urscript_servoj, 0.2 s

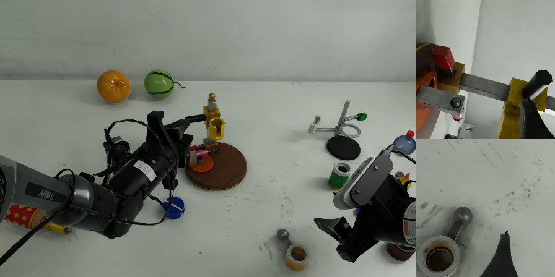R joints 6 94 -32 -61 -25 24, 348 -179 72, 62 44 -65, 70 -69 20, 53. L joints -25 122 -58 1 -53 -102, 496 62 109, 89 -43 -13, 20 13 97, 25. Camera 18 28 527, 74 -2 -67, -1 -100 1
servoj([0.1009, 1.6442, -0.5578, -1.0723, -0.4358, 0.4115]) # right
rq_move(120) # right
servoj([-0.4347, 2.1246, -1.0137, 0.0124, -0.9255, -1.7774]) # left
rq_move(192) # left

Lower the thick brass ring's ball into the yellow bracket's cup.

servoj([0.0317, 1.6187, -0.4569, -1.2259, -0.5751, 0.5123]) # right
rq_move(118) # right
rq_move(193) # left
